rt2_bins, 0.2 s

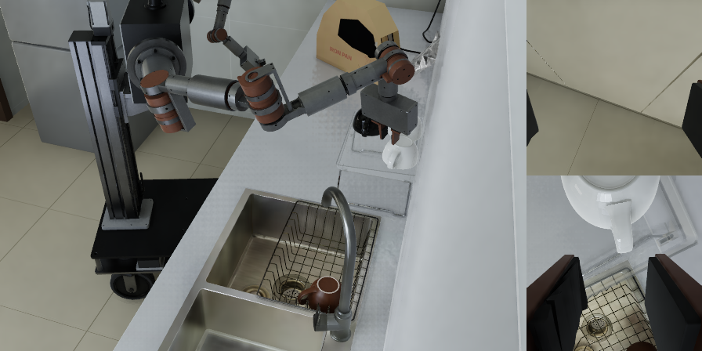R 740 -504 270, 20 18 -96, 69 -73 0, 29. L 446 550 -118, 69 0 -73, 0 -100 0, 72. Base. Head -49 40. Camera 353 -1738 1136, 3 78 -63, 100 -4 0

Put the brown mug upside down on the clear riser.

0 126 119 122 126 126 125 156 128 128 128 128 128 128 0 128 128 128 128 128
